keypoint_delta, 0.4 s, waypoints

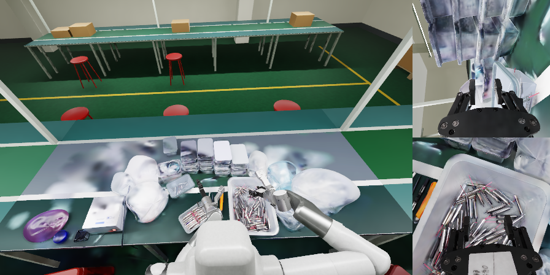R 258 971 494, -25 75 61, 93 0 37, 50. L -85 1034 581, -37 19 91, 11 98 -16, 28. Camera 1161, -2 72 69, 100 3 0

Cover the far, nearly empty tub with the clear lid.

R500500500495500498504500501 L507471501501495502501503499
